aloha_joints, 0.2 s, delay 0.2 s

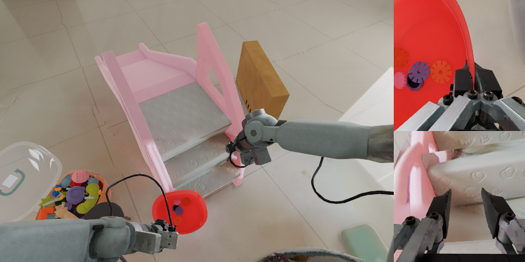R joints 59 62 -105 94 -32 29 -30, 577 -98 447, 35 14 -93, -32 95 2, 33. L joints 97 40 -31 -138 -43 6 5, 276 128 406, 19 -47 -86, -94 18 -30, 4. Camera 116 68 1222, 59 -3 -81, -5 -100 0
[1.691, 0.693, -0.548, -2.407, -0.744, 0.108, 0.081, 0.05, 1.035, 1.089, -1.841, 1.649, -0.562, 0.498, -0.517, 0.35]

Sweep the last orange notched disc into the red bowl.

[1.367, 0.695, -0.231, -2.420, -0.648, -0.071, 0.201, 0.00, 1.070, 1.105, -1.873, 1.654, -0.543, 0.502, -0.495, 0.41]
